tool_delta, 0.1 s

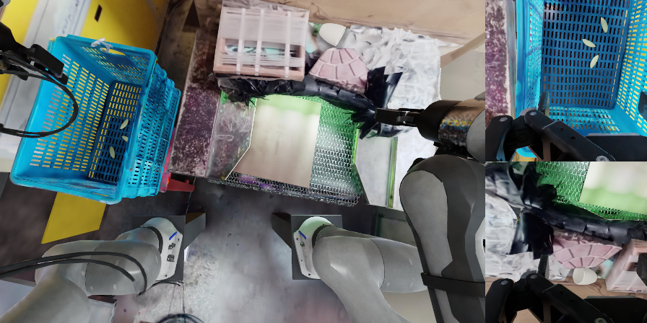R 366 478 187, 0 89 46, -100 -1 2, 88. L -447 474 262, -2 100 -7, -99 -1 12, 87. Camera 867, 2 99 15, 100 -2 0

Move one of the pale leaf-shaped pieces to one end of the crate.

L477526497501521504500
